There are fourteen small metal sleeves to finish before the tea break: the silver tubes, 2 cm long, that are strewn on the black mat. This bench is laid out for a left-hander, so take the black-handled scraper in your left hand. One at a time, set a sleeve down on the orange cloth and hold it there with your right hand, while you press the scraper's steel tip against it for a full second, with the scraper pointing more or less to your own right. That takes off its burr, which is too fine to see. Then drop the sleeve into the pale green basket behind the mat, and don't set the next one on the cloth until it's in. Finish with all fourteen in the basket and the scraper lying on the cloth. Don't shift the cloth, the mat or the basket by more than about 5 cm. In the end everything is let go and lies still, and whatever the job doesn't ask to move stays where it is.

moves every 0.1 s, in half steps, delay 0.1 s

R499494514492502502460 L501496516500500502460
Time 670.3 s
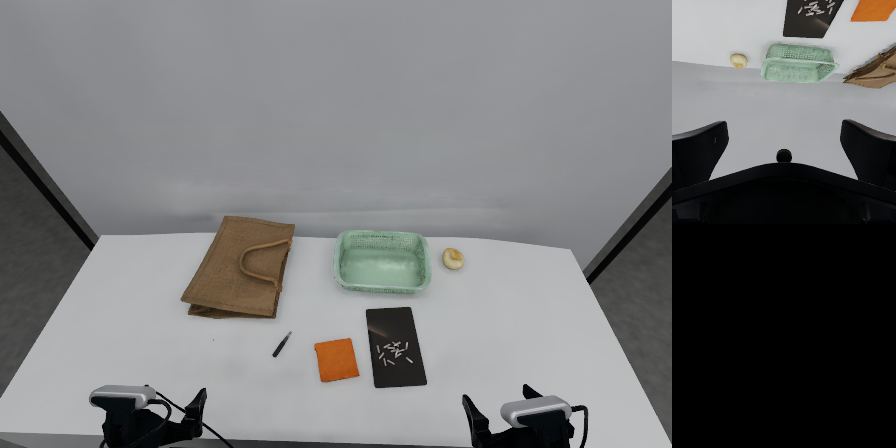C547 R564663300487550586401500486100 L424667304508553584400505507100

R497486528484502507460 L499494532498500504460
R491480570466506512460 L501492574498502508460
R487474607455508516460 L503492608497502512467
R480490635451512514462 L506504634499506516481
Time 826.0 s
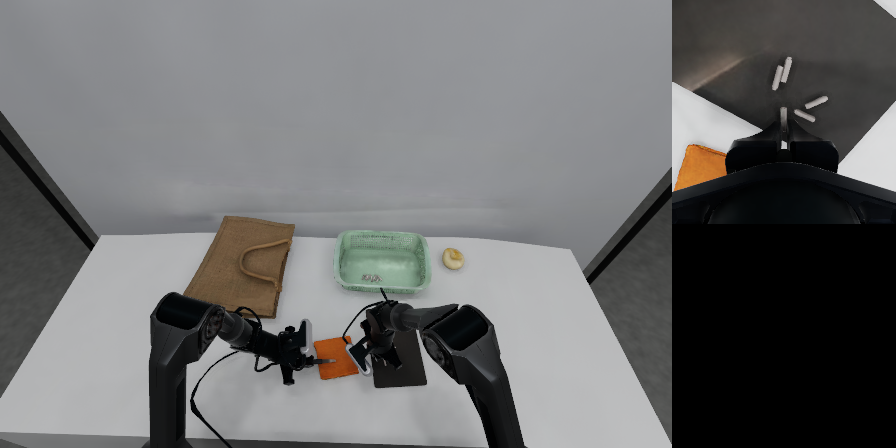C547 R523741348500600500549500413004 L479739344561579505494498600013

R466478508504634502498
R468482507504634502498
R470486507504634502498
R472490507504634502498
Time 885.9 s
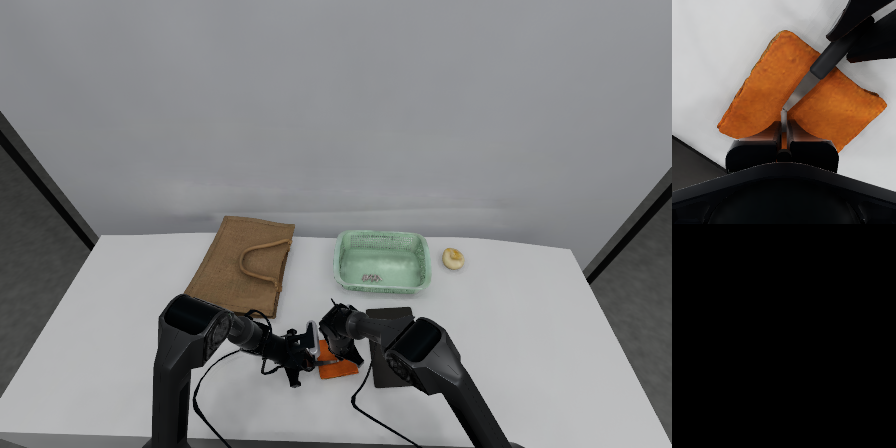C547 R499744349504600503428501569004 L479742343552585508486499599013

L502498506
hold
hold
hold
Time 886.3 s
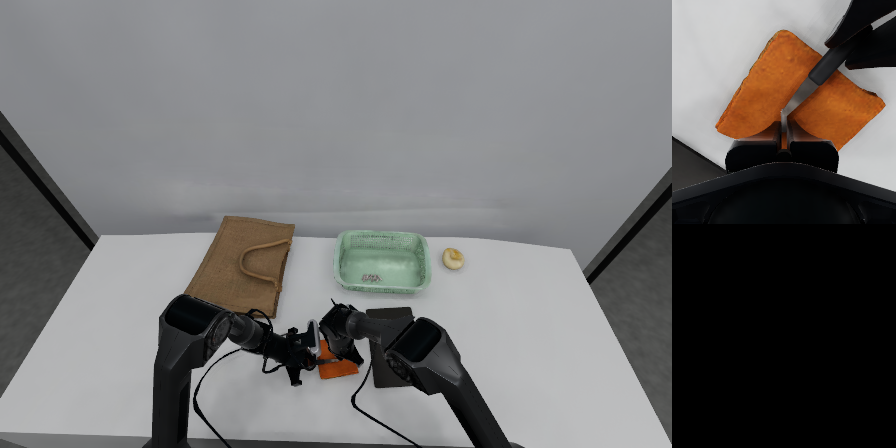C547 R499744349503600503428500569004 L480741344552585508486499599013

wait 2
L502504498498500500490
L502508496498502500490
L502510496
L502510496496502502490
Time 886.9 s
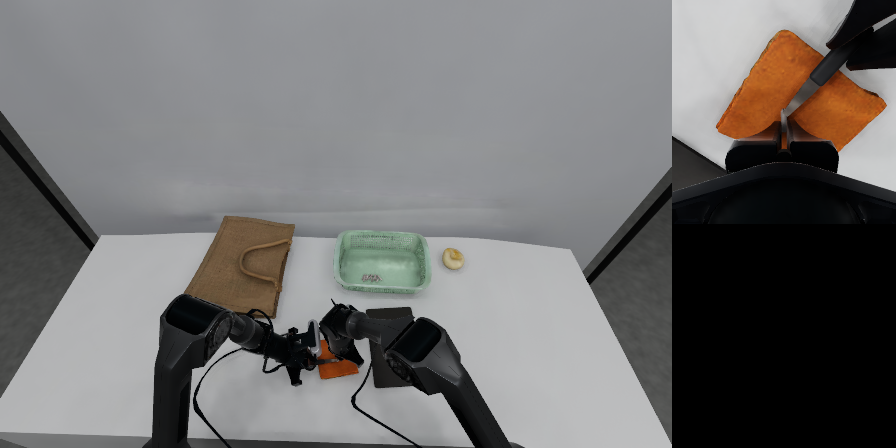C547 R499745349504600503428501569004 L480742344551585508487498599013

L502510496
L500508496
L500508494
L500508494
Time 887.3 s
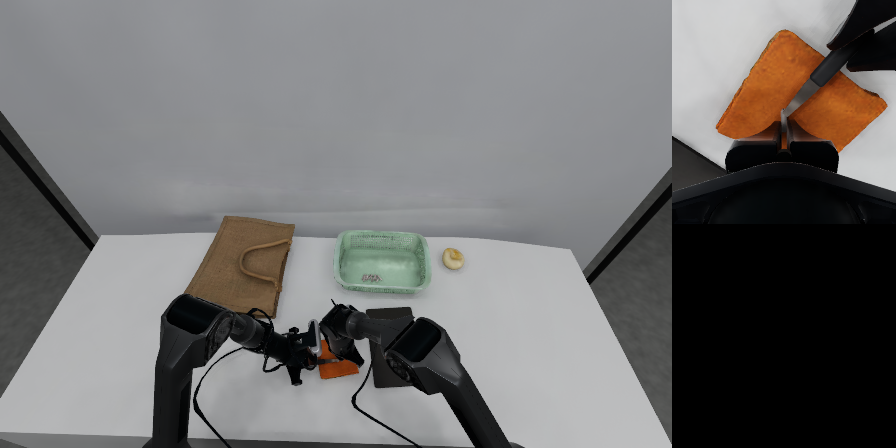C547 R499745349504600503428501569004 L480742344551585508487499599013

L500508494
L500508494
L500508494
L498506494
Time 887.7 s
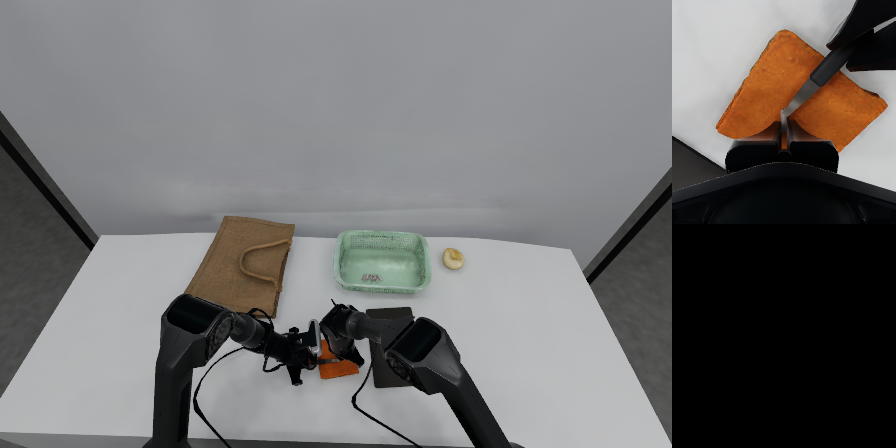C547 R499745349504600503428501569004 L480742344551585507487499599013

L498506494
L498506494
L498506496
L498506496
L498506496
L498506496
L498506496
L498506496
L498506496
L498504496
L498504496
L498506496
L498506496
R498492500 L496488496502500500490
R498486500 L494472496506500498490
R506474508 L490472492
R515462517 L485474489504498500490
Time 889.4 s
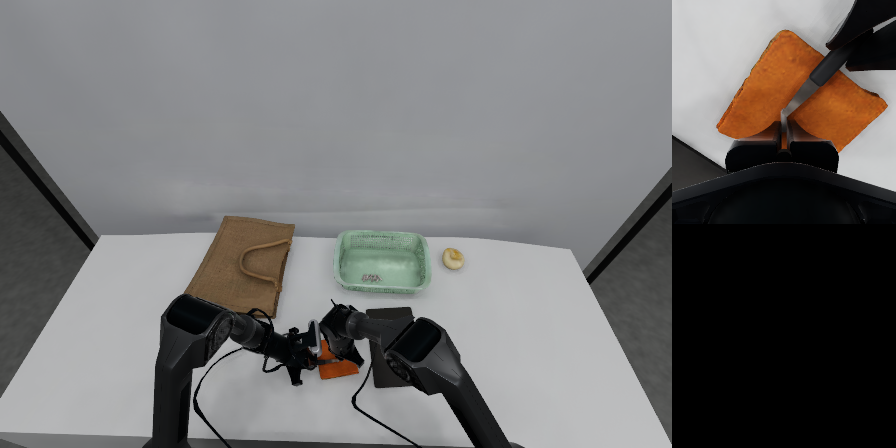C547 R499744349504600503428501569004 L480742344551586507487499599013

R533446555504496500498 L490480494
R548434590508492502498 L490486496
R558418633516488503498 L490494492
R561406661522484507498 L488498491
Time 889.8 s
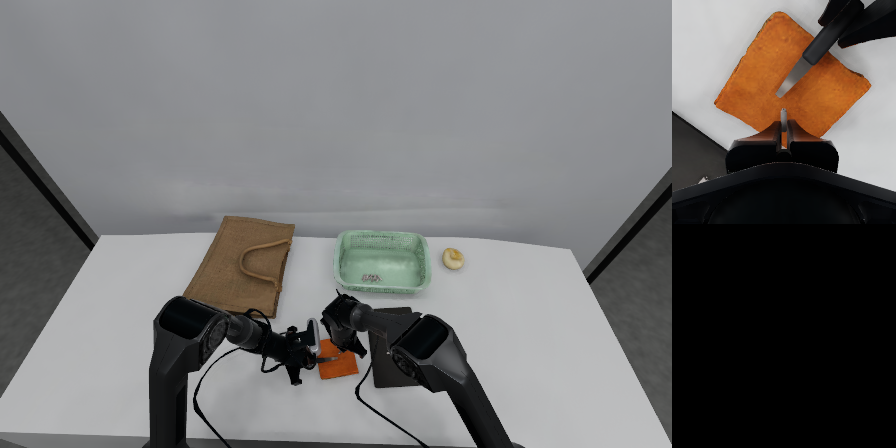C547 R501738356502600505426498567004 L480739344552585509485498599012

R562416665526476505498 L492494496
R563426661528472503498 L494492498
R565448661528470503498 L496492500
R569468661526472501498 L498492502
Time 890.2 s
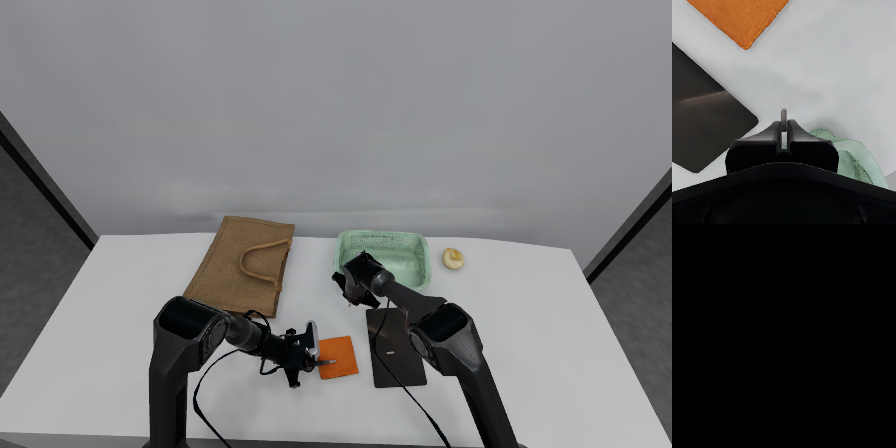C547 R508723384494598521419483556004 L479739342551586508486499599012

R567502647522476499498 L500494504
R562528633518480499498 L500496502
R548560596512484497498
R537580566508488498498
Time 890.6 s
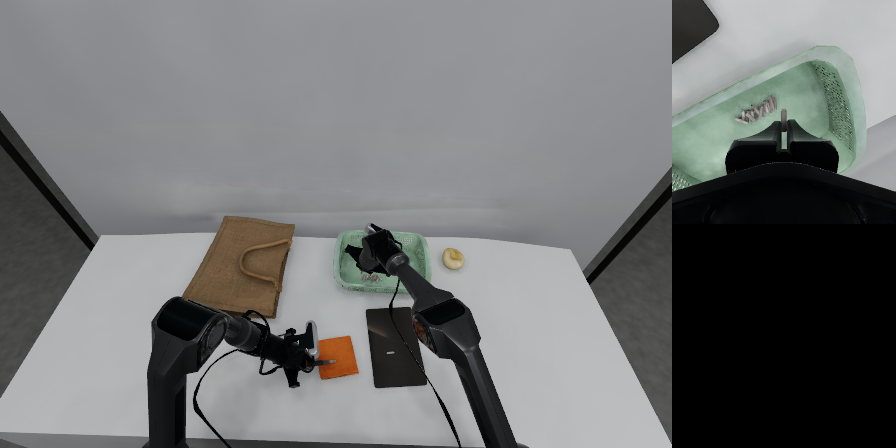C547 R517723409489594533413475543004 L479739342551586509487498599013

R526572535502494498498
R517554521
R515524515
R515504515
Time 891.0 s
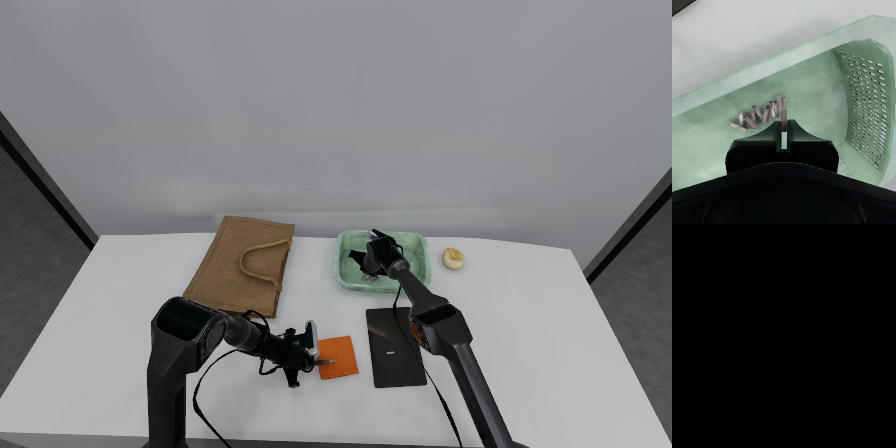C547 R519735413488594533411475539004 L479739342551585509486498599013

R515496515
R515496513
R517498511
R517500511
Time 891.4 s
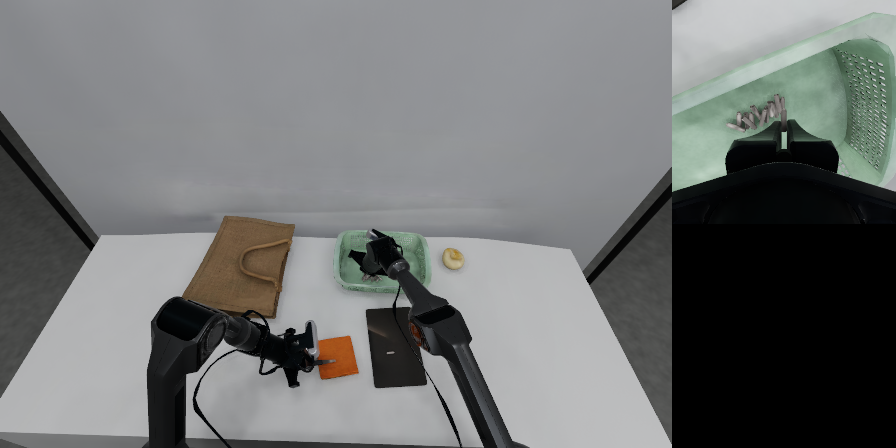C547 R519735414488594533411475539004 L479739342551585509486498599013

R514500509
R508500506
R502498504
hold
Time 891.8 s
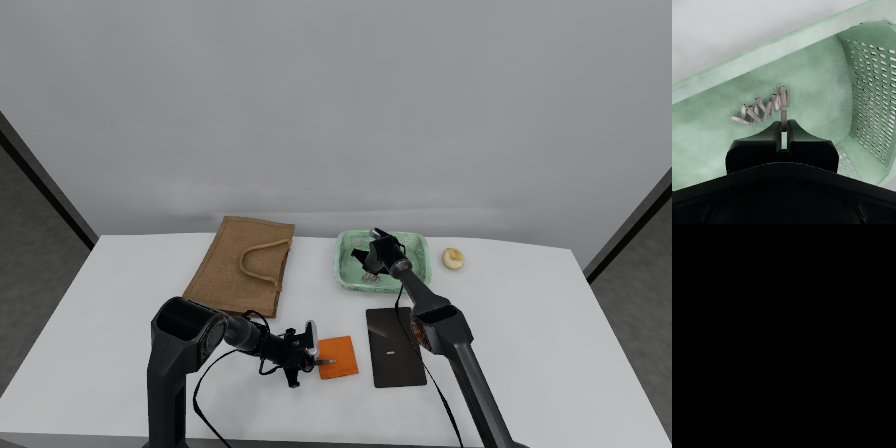C547 R521735415488593534412475539004 L479739342551585509486498599013

hold
hold
hold
R500502498500500500514
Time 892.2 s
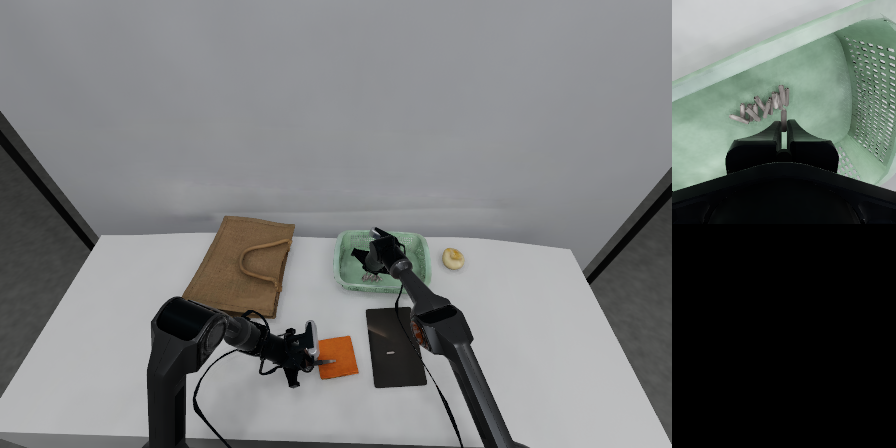C547 R521735415488593534412474539004 L479739342551585509486498599013

R500502498500500500514
R500502498500500500509
hold
hold
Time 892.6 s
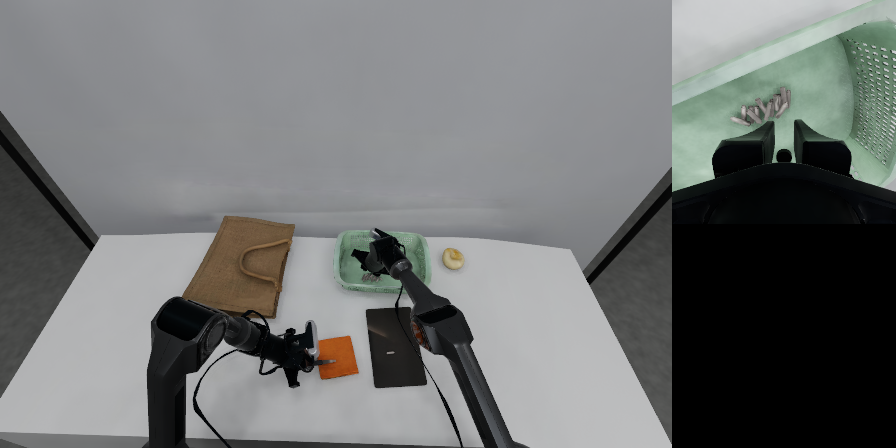C547 R521736415488593534412475539016 L479739342551585509486498599013

R498496500
R500476498
R500458496
R505432474496510502500
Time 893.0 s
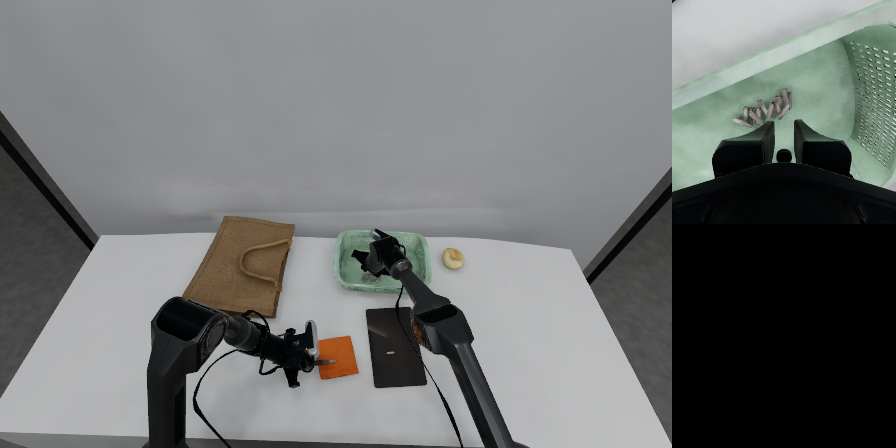C547 R521735415488593534412475539016 L479739342551585509486498599013

R510416451488520505500
R518434407480538509500
R526458373474552511500
R531496346468566511500
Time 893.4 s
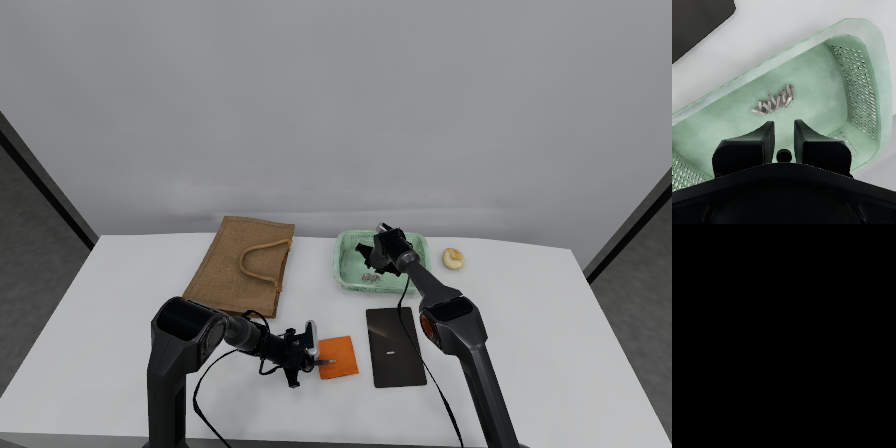C547 R524723405490595529418475552016 L479739342551585509486498599013

R531518338466576510500
R530534336466580508500
R532542336466582504500
R533554344472576499500
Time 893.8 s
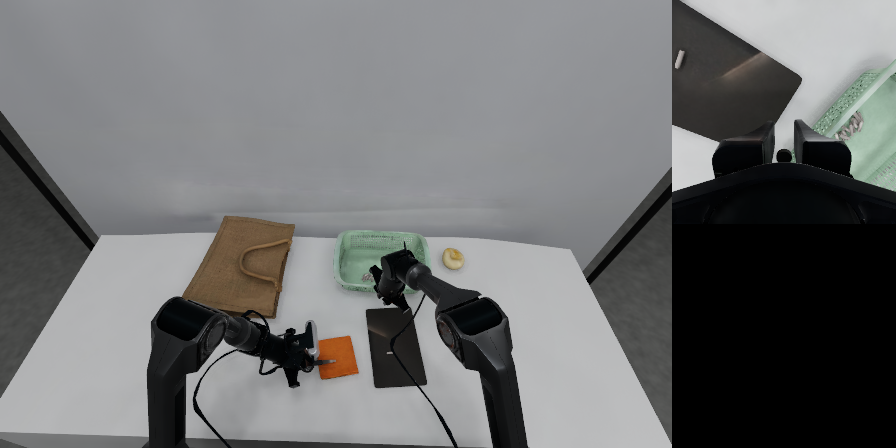C547 R530725378494599513449486585016 L479739342551585509486498599013

R531564352474572497500
R523572389482554497500
R516574423488538497500
R506560462494522498500
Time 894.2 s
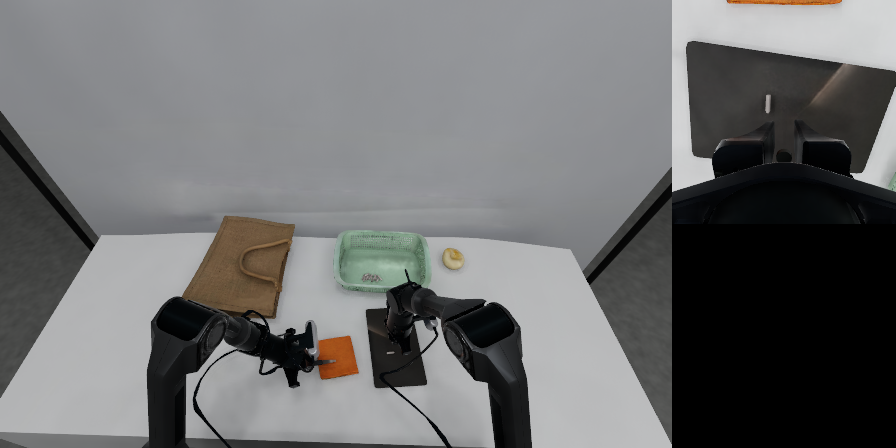C547 R535734355498600501483499599016 L479739342551585509486498599013

R501554480496512498500
R501544488496504498500
R502536490
R501530488
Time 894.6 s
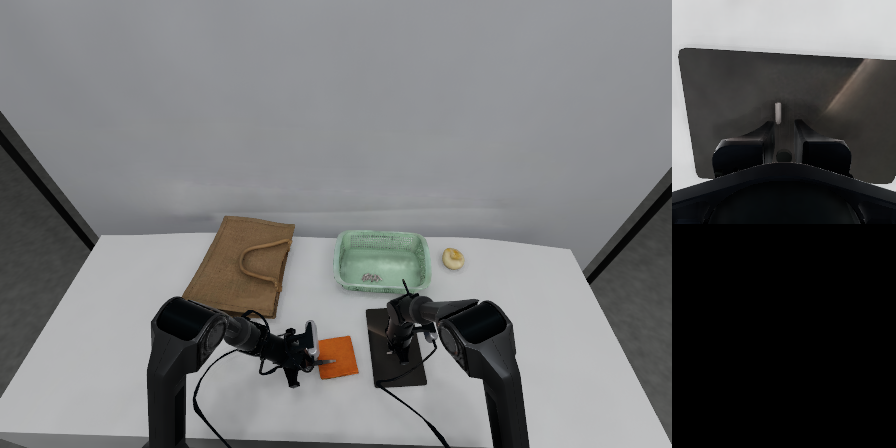C547 R535741353498600501489499599016 L479739342551585509486498599013

R501526488496502496500
R501520488496502496500
R501516488496502496500
R503514488494500496500
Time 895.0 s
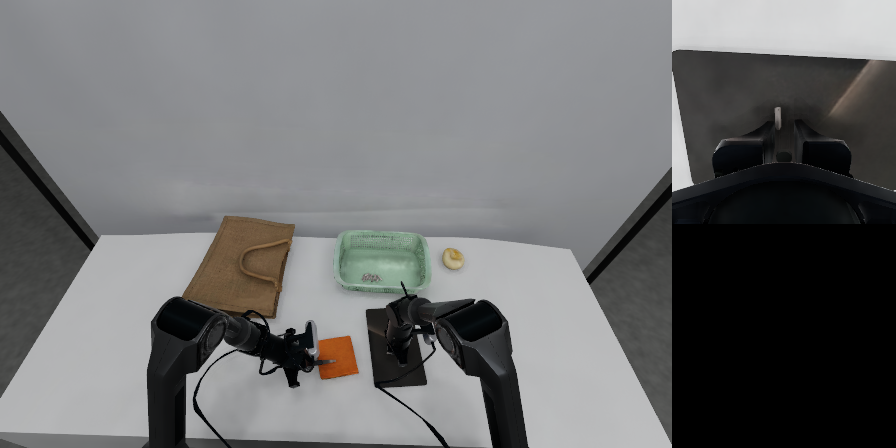C547 R535743353498600501490499599016 L479739342551585509486498599013

R505514488494500496500
R505512488
R504510490
R502508492
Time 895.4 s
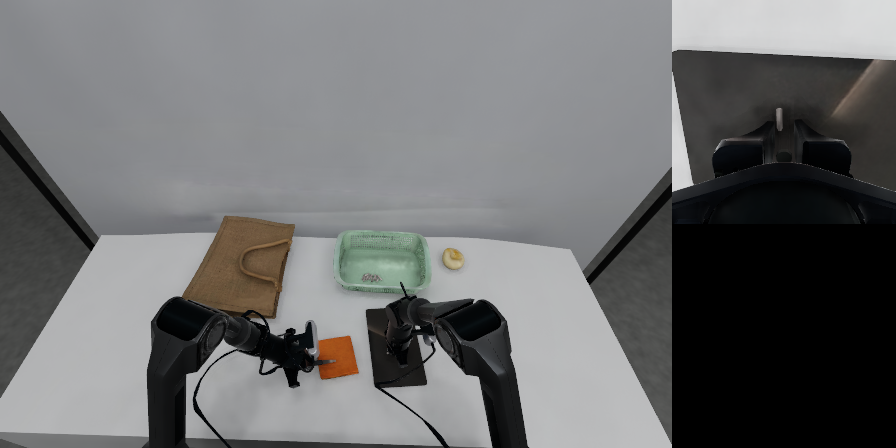C547 R535744353499600500490499600016 L479739342551585509486498599013

R502506494
R502502496
hold
hold
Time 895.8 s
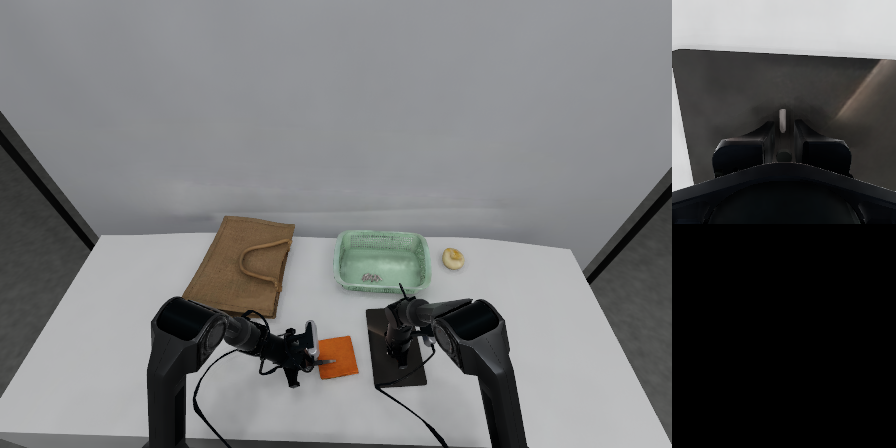C547 R535745352499600500490500599016 L479739342551585509486498599013

hold
hold
hold
R500500500500500500484
R500500502502500500484
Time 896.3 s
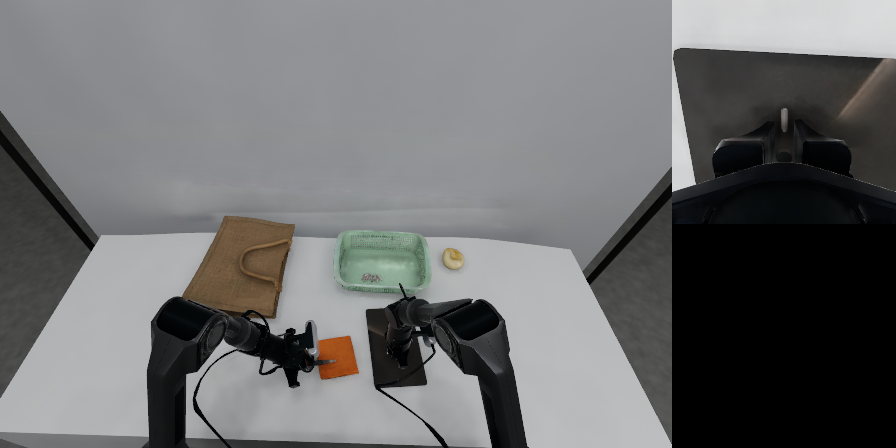C547 R536745352500600499490501599010 L479739342551585509486498599013

hold
hold
hold
hold
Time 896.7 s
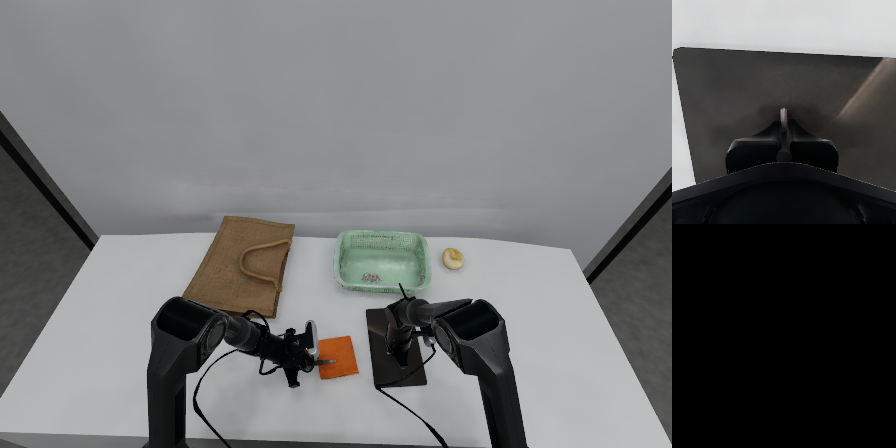C547 R536745352500600499490501599004 L479739342551585509486498599013

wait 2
R496486500
R496470498500498500498
R468462497500482500498
R442458497500466498498
R398466497502430496498
R366474498504404494498
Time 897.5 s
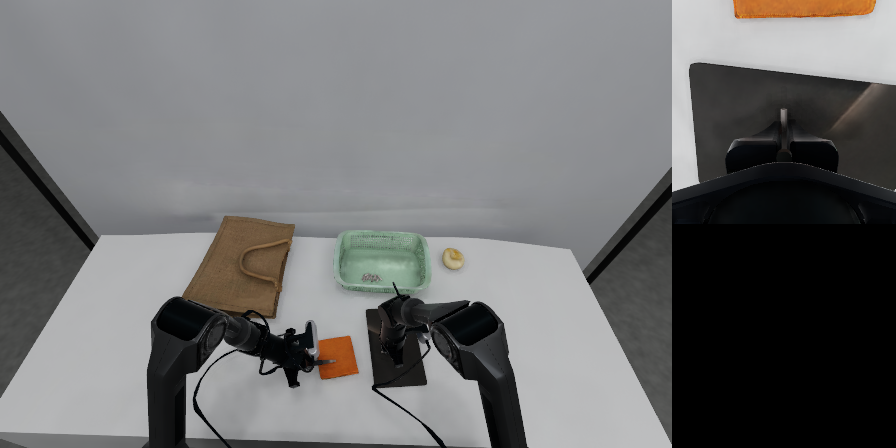C547 R529740352500600500479500598004 L479739342551585509486498599013

R362488496504402492498
R371504490502412490498
R409518488500446492498
R439526487498472494498
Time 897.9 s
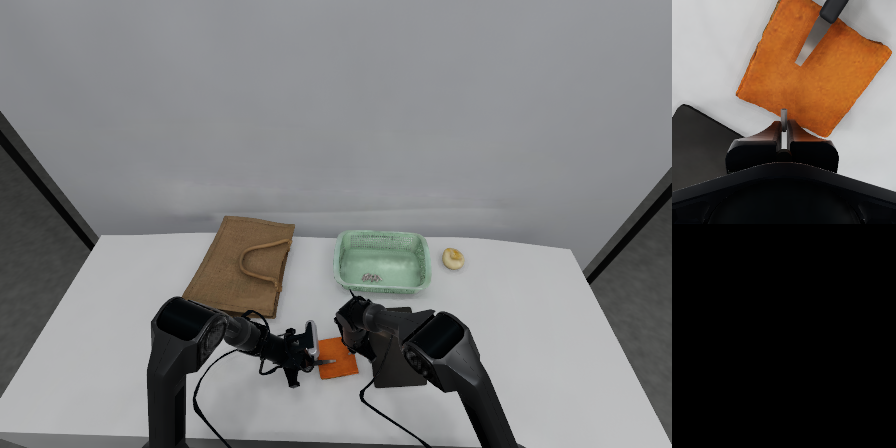C547 R505739351502600504434498575004 L479739342551585509486498599013

R468524491498490496498
R482520493
R492510496
hold
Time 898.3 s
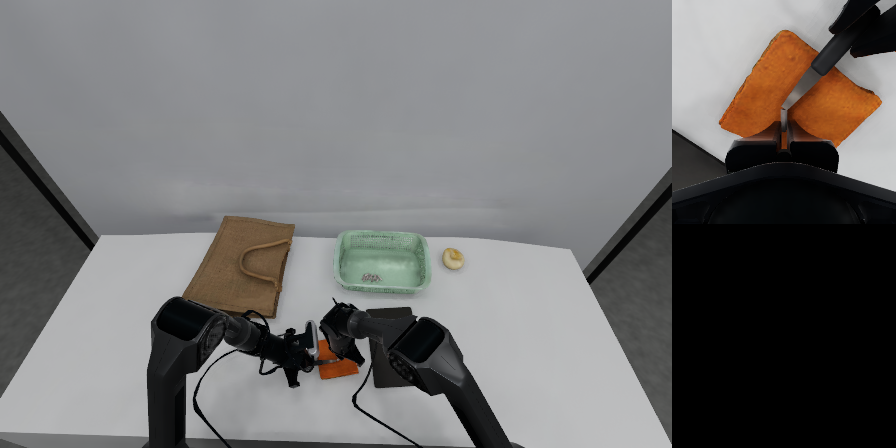C547 R499743349503600503428500569004 L479739342551585509486498599013

hold
hold
hold
hold
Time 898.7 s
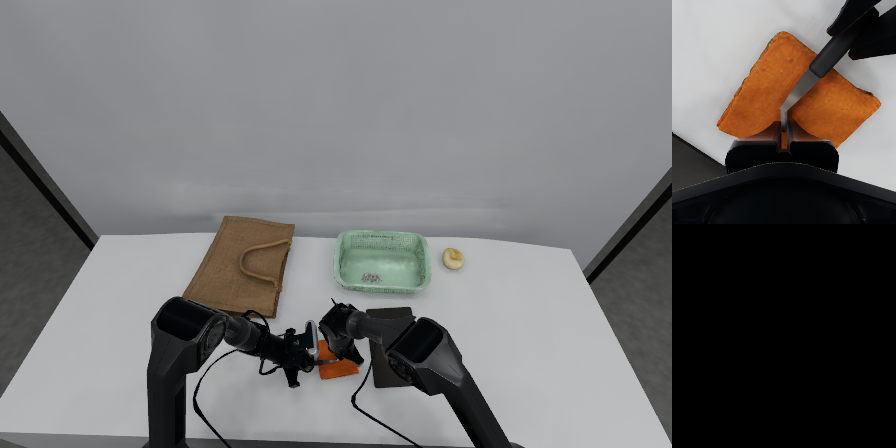C547 R499743349503600503428500569004 L479739342551585509486498599013

hold
R500504500 L504502502
R500506500 L508502502500502498490
R500508500 L510508506
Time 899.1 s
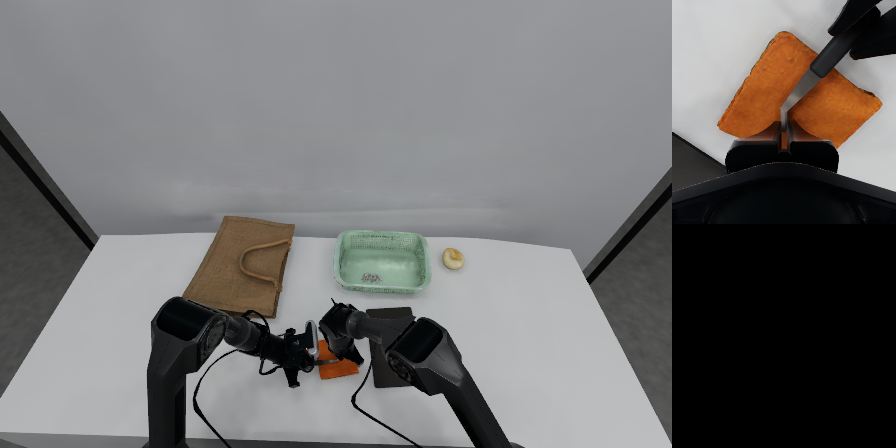C547 R499744349504600503428501569004 L479739342551585509486498599013

R500508502 L512514507500504500490
R498504502 L512516509
R498502502 L510514510
R498500502 L508510508
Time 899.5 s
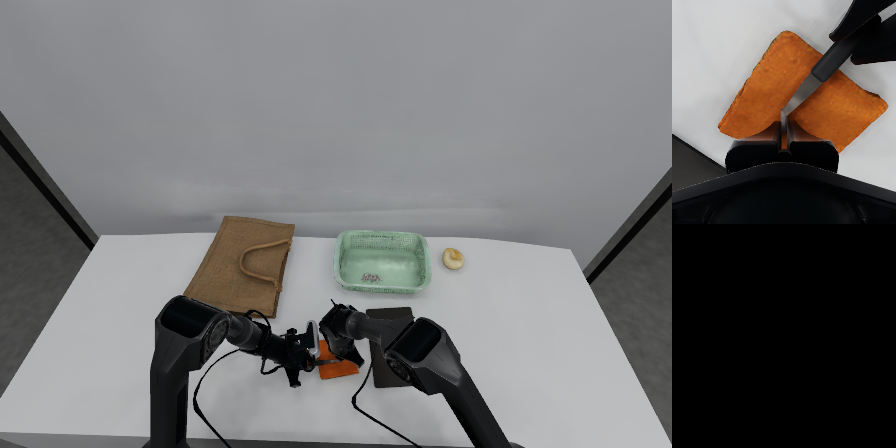C547 R499745349504600502428501569004 L480740343552585508487498599013

R498500502 L508506506
R498500502 L508504506
R498500502 L508504504
R498502502 L508504504
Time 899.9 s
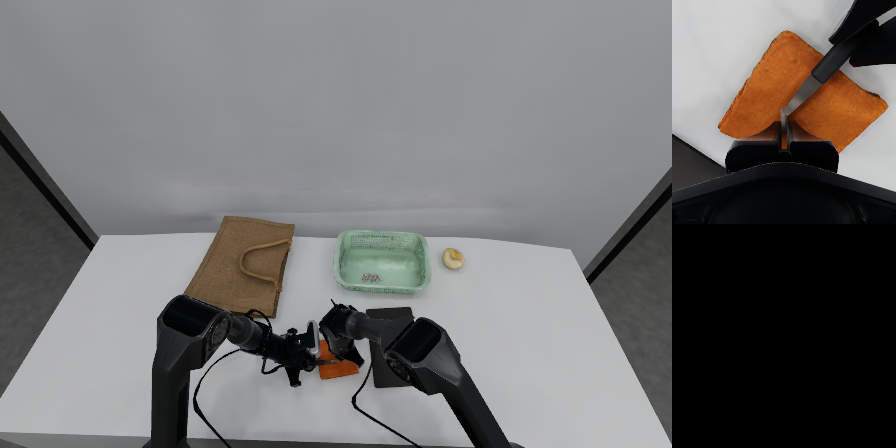C547 R499745349504600502428501569004 L480741343552585508487498599013

L506502502
hold
hold
hold
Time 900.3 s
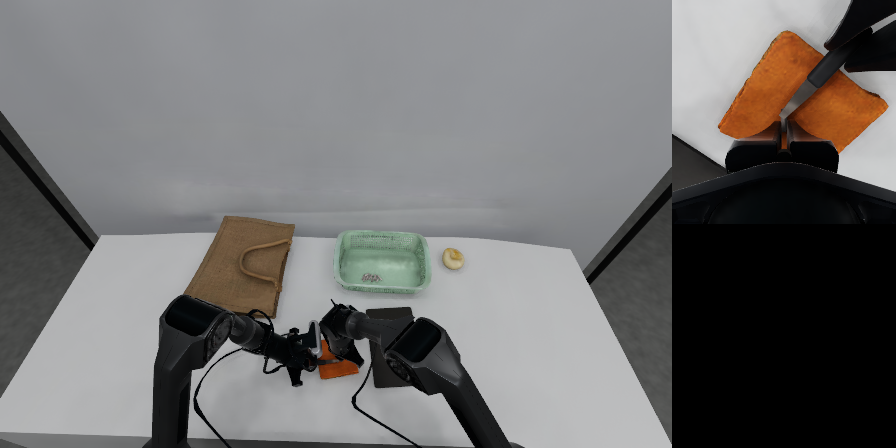C547 R499745349504600502428501569004 L481741344552585508488498599013

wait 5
L498506500498500500490
L498512500496500502490
L498514500
L498512500
L498508498
